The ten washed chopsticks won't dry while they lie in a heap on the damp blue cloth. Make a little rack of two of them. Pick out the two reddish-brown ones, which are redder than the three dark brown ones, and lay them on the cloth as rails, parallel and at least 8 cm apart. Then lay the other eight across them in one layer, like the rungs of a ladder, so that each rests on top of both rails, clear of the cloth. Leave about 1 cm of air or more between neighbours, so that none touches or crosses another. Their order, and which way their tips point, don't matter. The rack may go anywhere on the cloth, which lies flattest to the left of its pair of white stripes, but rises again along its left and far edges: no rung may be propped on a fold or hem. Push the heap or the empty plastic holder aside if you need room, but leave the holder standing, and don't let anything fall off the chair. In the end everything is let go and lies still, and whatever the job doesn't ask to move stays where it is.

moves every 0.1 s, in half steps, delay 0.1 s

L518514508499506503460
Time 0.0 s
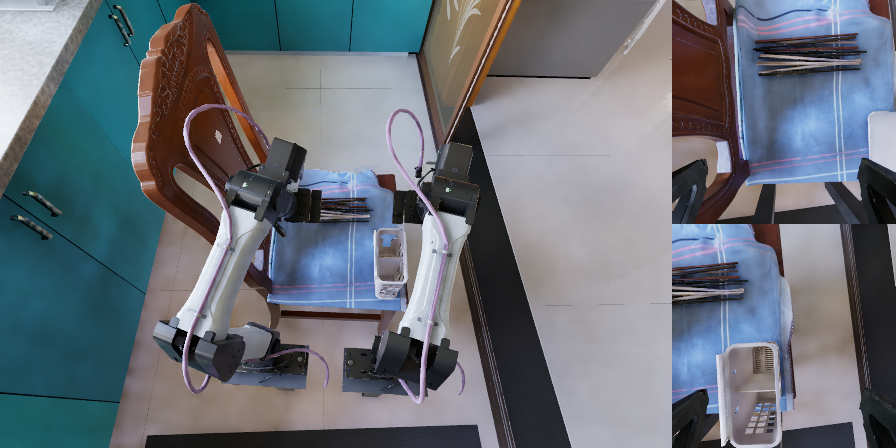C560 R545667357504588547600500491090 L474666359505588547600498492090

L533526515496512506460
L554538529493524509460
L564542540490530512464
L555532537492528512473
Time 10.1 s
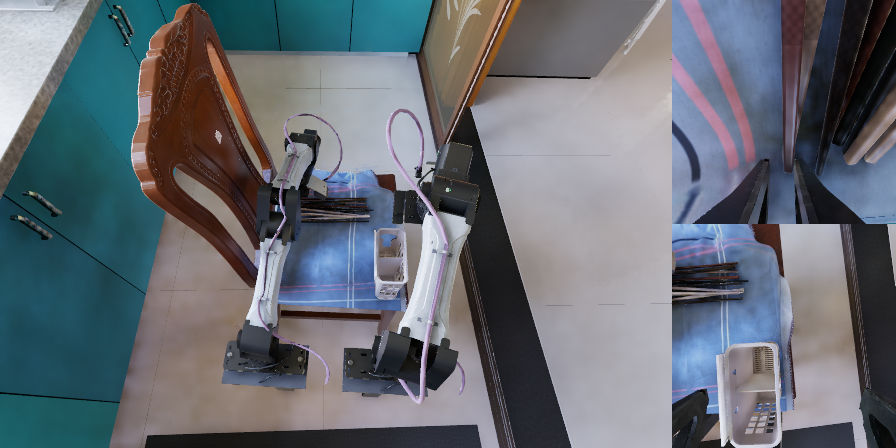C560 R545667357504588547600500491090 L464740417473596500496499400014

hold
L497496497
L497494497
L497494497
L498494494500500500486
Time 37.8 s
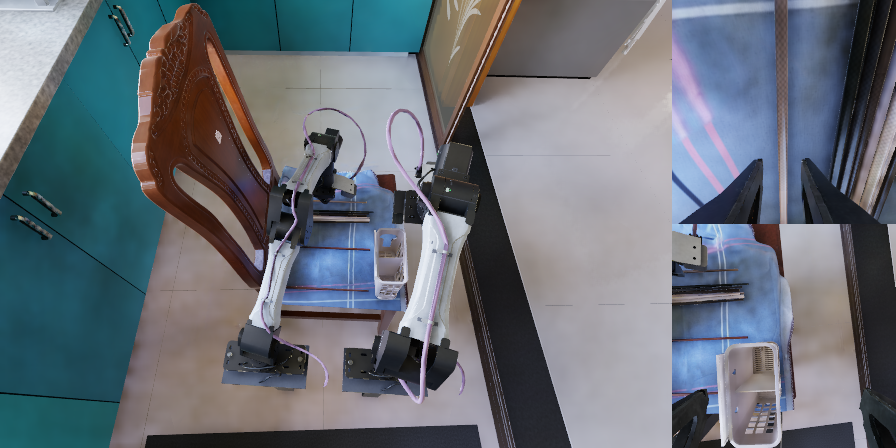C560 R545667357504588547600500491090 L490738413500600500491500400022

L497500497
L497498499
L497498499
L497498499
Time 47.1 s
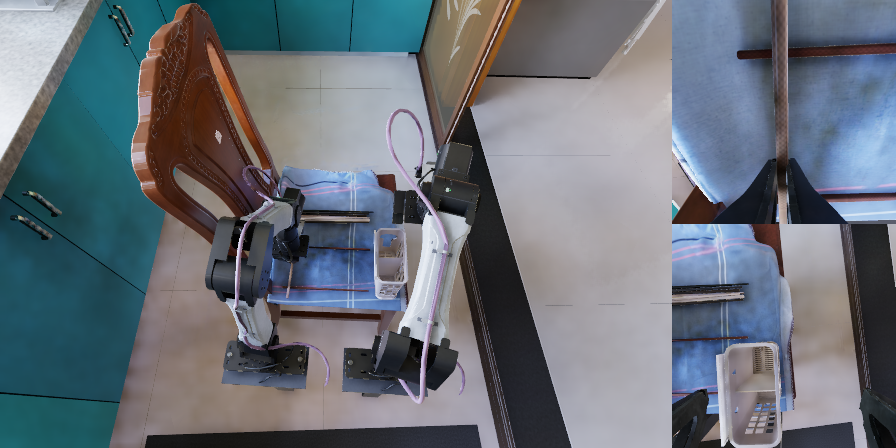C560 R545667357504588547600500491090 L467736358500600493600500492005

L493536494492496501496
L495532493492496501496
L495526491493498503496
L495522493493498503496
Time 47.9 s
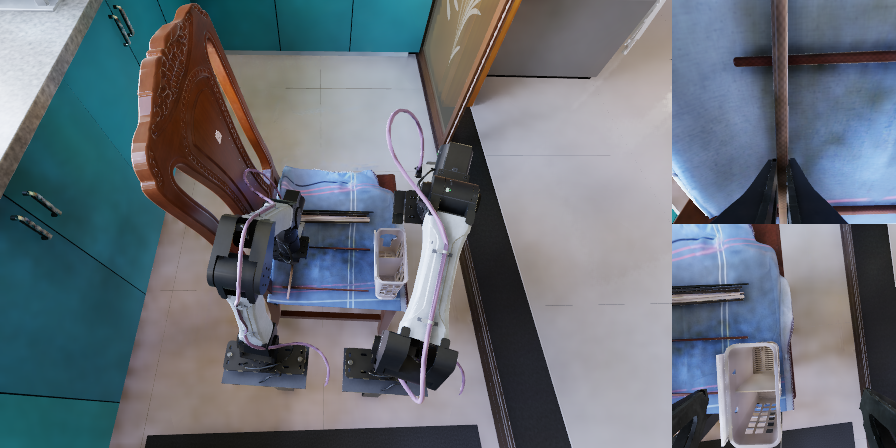C560 R545667357504588547600500491090 L466740357499600491600500492005

L497508497
hold
hold
hold
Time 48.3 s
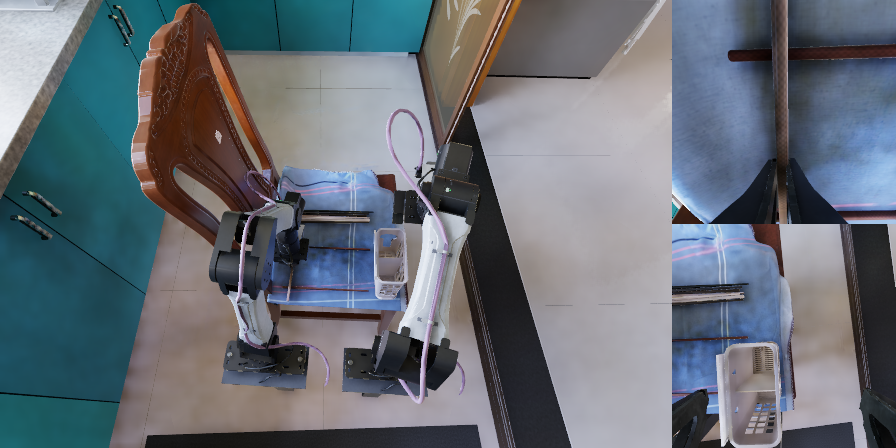C560 R545667357504588547600500491090 L466741357499599489600500493005

L499500503500500500514
L501500502500500500510
L501500502500500500507
hold
hold
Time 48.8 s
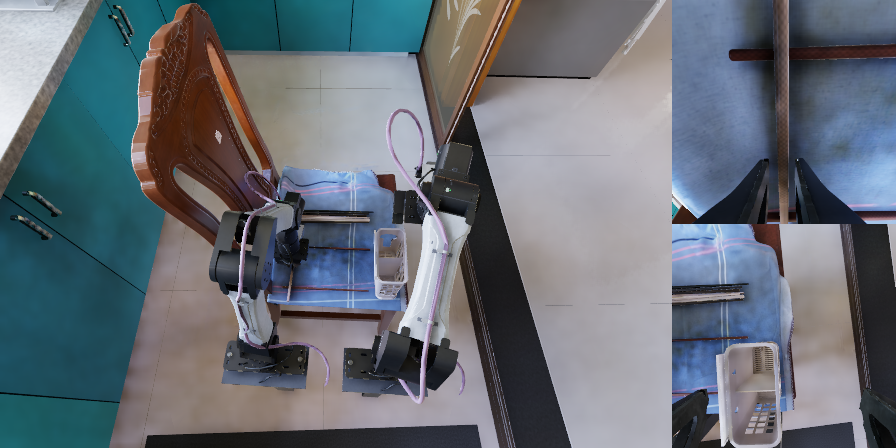C560 R545667357504588547600500491090 L466741357499599489600500493015

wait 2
L501494504
L502488506
L501480504
L501472497
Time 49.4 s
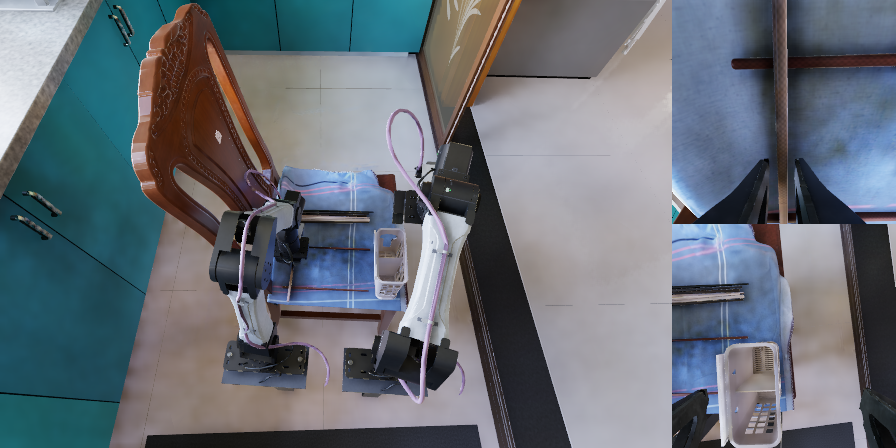C560 R545667357504588547600500491090 L466740358499600491600500493015

L504458494
L507442495498504501500
L520424503499516498500
L531414508501526497500
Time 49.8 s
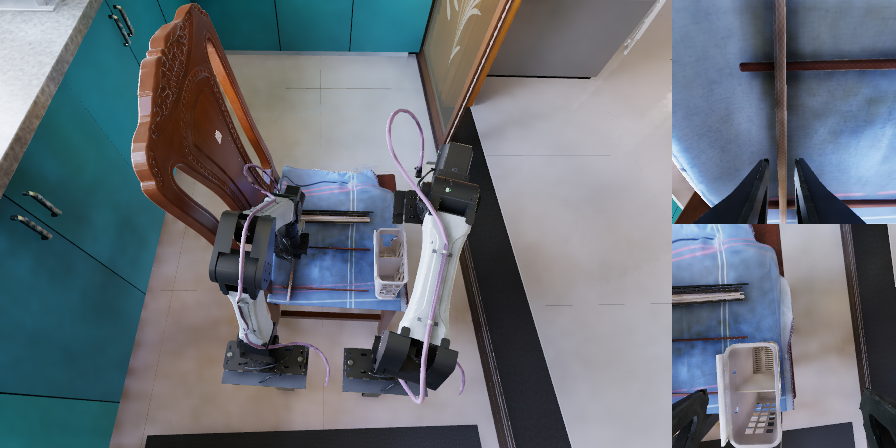C560 R545667357504588547600500491090 L467735360499600490600500493015

L549412516501540497500
L559416521500550496500
L564442523499556496500
L562472522497560497500
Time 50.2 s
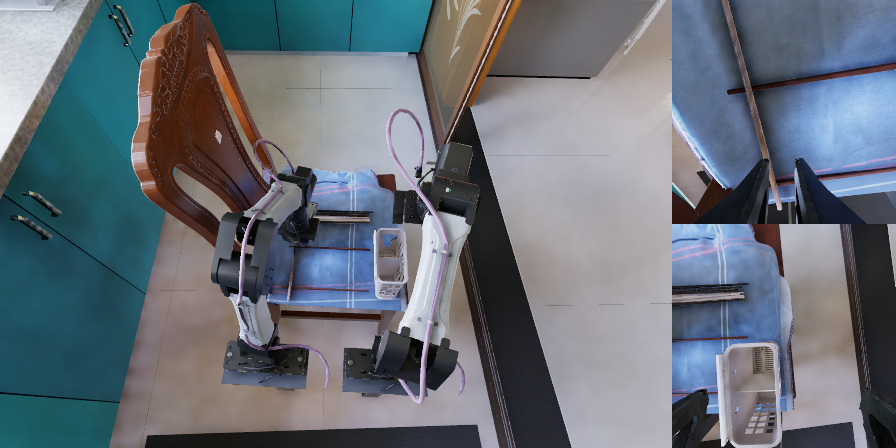C560 R545667357504588547600500491090 L476721368500600497596499473015

L562500517493562498500
L563508519493562498500
L567502531499562496500
L569496536500562494500
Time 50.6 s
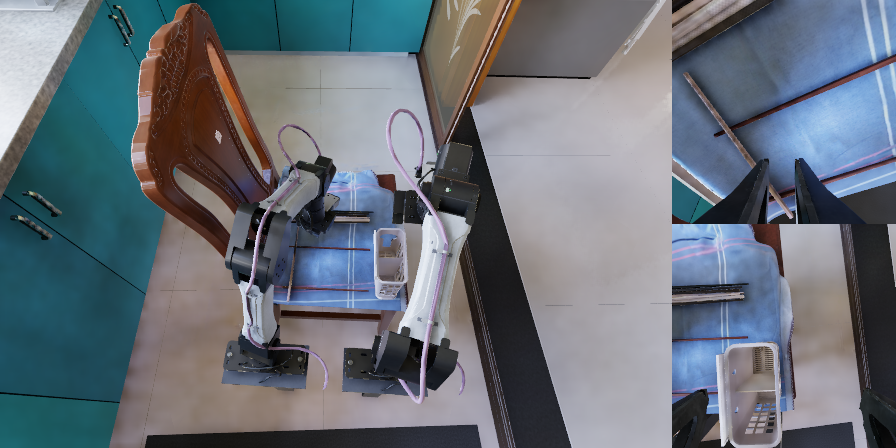C560 R545667357504588547600500491090 L486722374500600496585498447015

L570496534500562494500
L570498534500562494500
L571500529498564494500
L571500529499564496500
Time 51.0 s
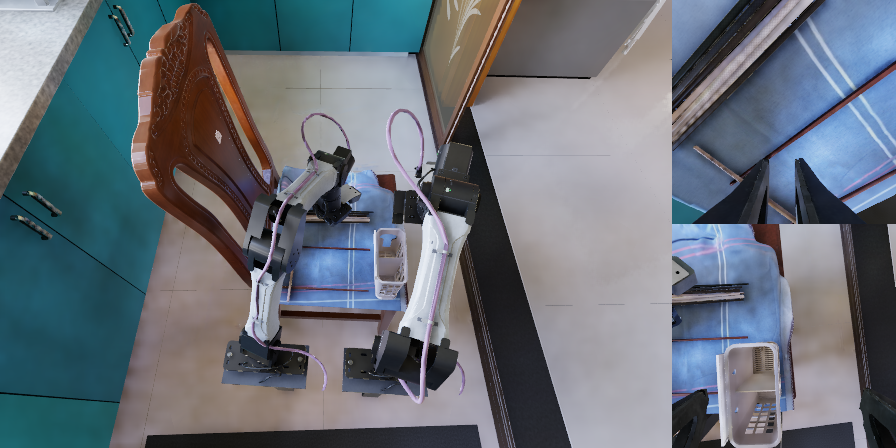C560 R545667357504588547600500491090 L497721383502600499567498425015

L569500530499564496500
L568502528499564496500
L568502528496564495500
L569502525496564495500
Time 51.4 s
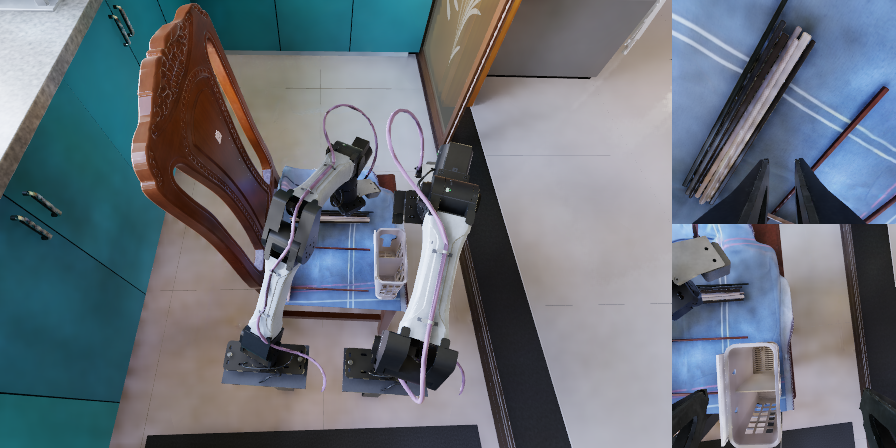C560 R545667357504588547600500491090 L509721392504600502543500410015

L566504522494564496500
L558504512495560498500
L545504500493550498500
L535506491493542498500
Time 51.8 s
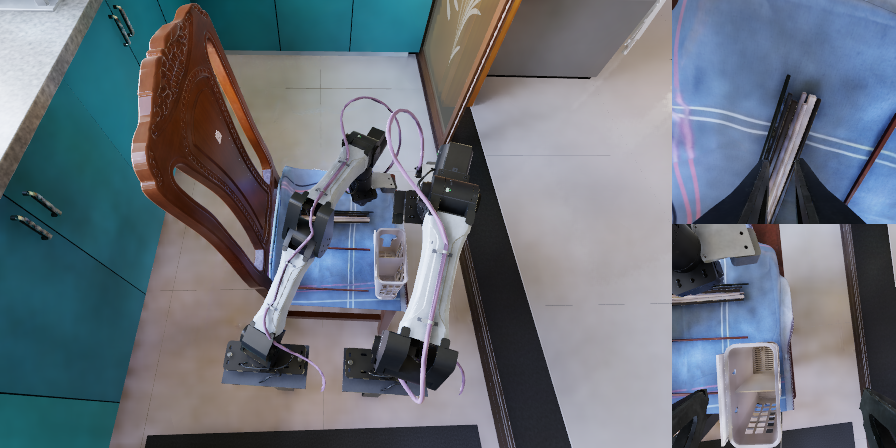C560 R545667357504588547600500491090 L519721400507600504518503402015

L528504489497536497500
L526506488499532496500
L526506488499528496500
L524504491499522496500
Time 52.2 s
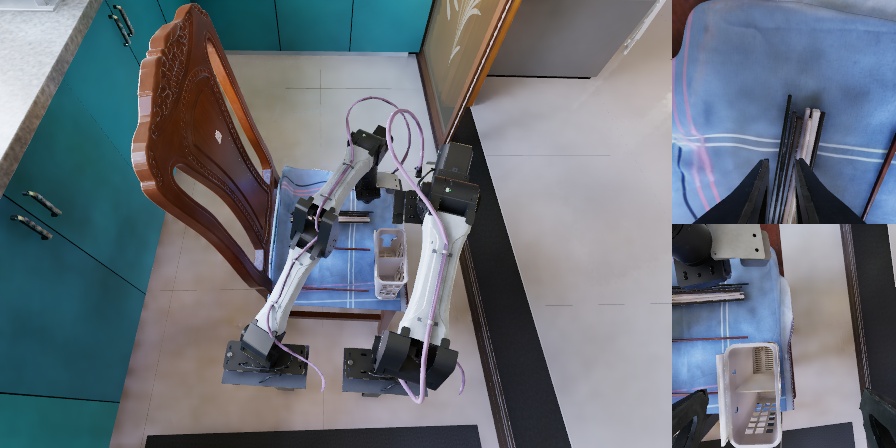C560 R545667357504588547600500491090 L522721401508600505505504400015

L526506495500520494500
L522508492498520494500
L520508490499516496500
L518514491497514497500
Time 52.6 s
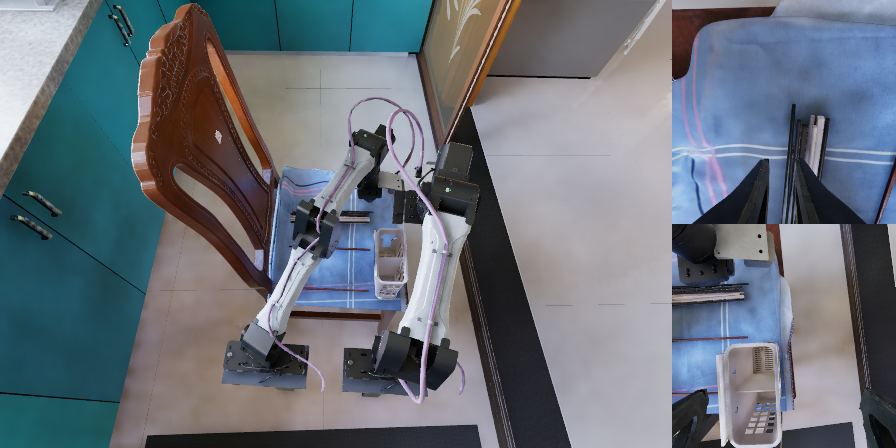C560 R545667357504588547600500491090 L524721402510599506499507400015

L518520491495510498500
L516520492495508498500
L515516488495508498500
L511510485495508498500
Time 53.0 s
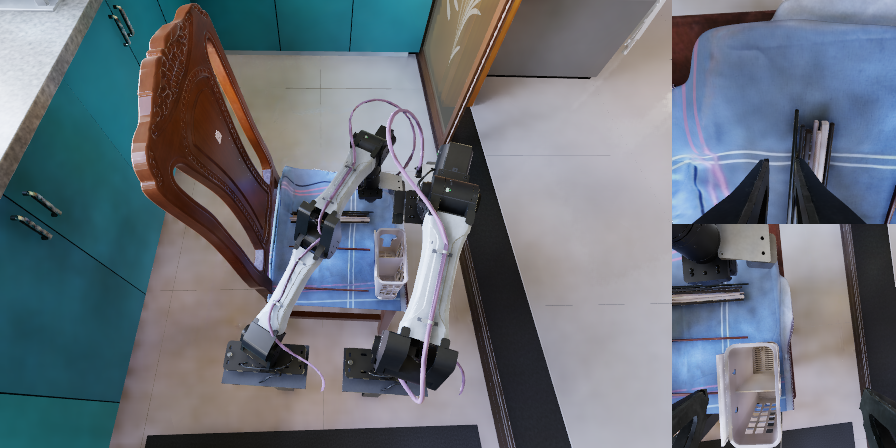C560 R545667357504588547600500491090 L524723403510599506497507400015

L512504487495508498500
L512504487495508498500
L514498491499506496500
L511502489497506497500
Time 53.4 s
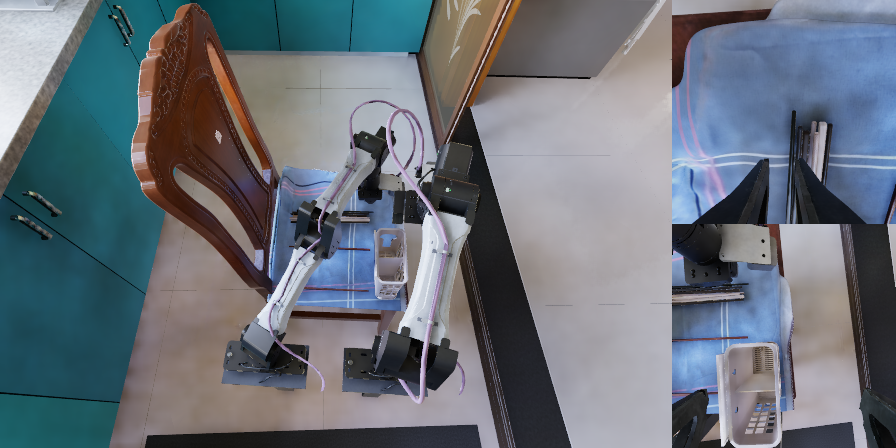C560 R545667357504588547600500491090 L525722402511599506496507400015

L507508489
L502508493
L499506496
hold
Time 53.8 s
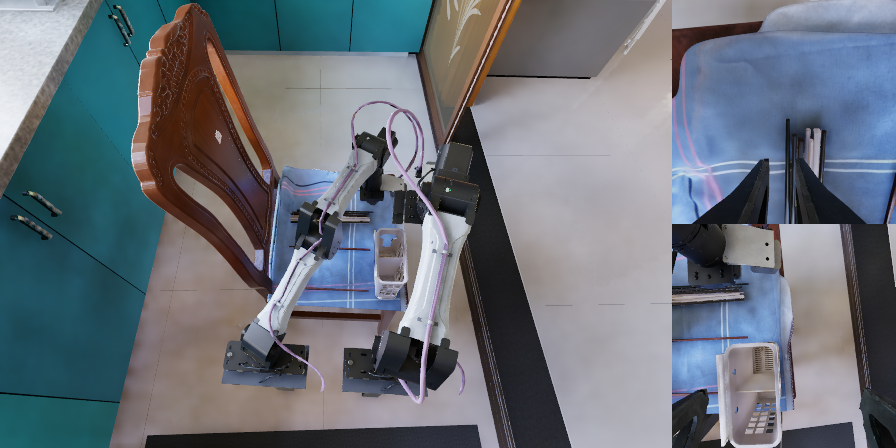C560 R545667357504588547600500491090 L526723401512599504494505400015

hold
hold
hold
hold
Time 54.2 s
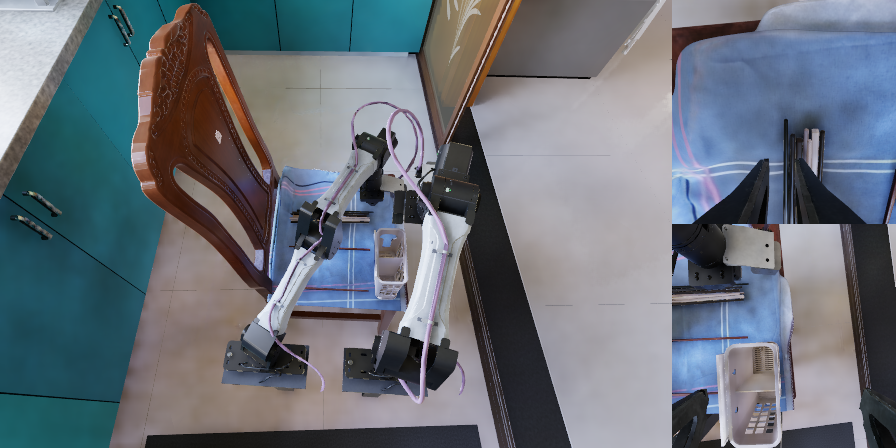C560 R545667357504588547600500491090 L526724401512599503494504400015

hold
L499516503499500503500
L499532503497500503500
L499536503
L498542505495500504500
L500538506
L501534508499502503500
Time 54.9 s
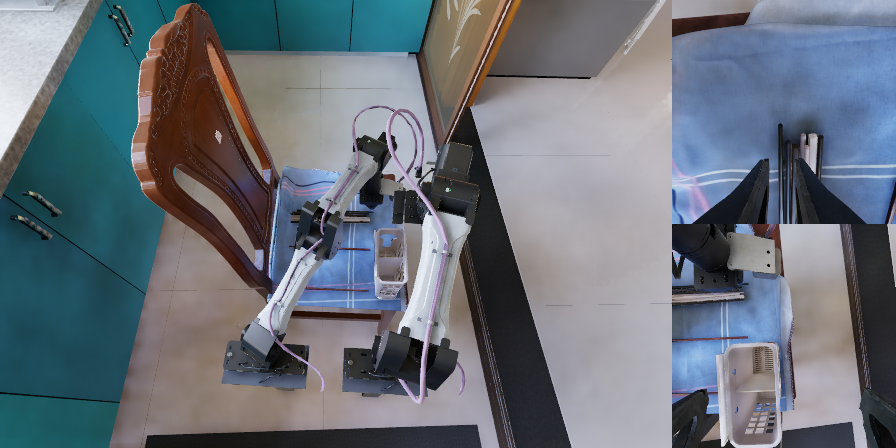C560 R545667357504588547600500491090 L526729400510600500493501400015

L503524507
L502516510500502500500
L502506510
L501508508
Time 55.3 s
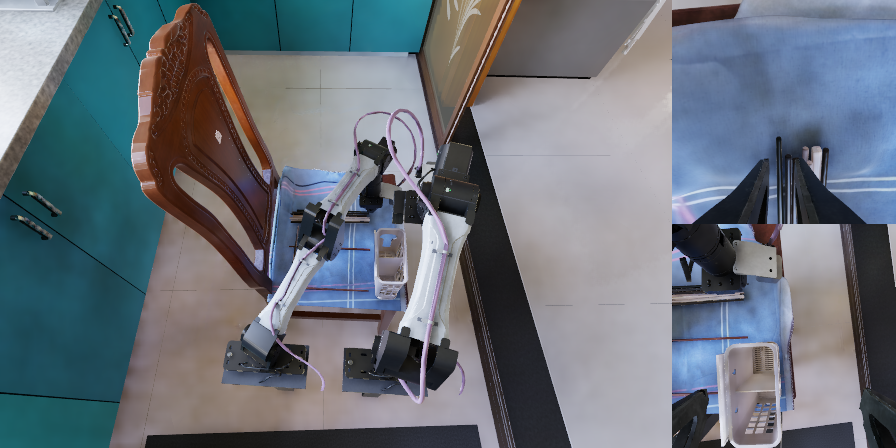C560 R545667357504588547600500491090 L526733401509600499493500400015

L501512504
L501512504
L500512504
L500506504
